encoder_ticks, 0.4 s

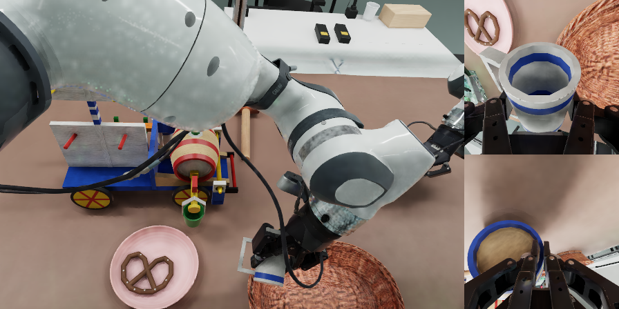R joints 0 18 -9 -133 34 114 36, 384 -468 73, -40 54 -74, -89 -43 17, 7. L joints -49 26 -32 -104 11 100 -79, 109 32 166, -12 44 -89, -13 -90 -42, 56. Camera -107 182 745, 65 -14 -75, -9 -99 10
2048,2249,1948,533,2437,3350,2453,7,1486,2339,1684,860,2168,3188,1146,56

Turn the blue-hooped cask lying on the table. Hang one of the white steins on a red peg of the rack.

2060,2293,1947,608,2378,3282,2469,0,1479,2250,1704,765,2236,3164,1093,16
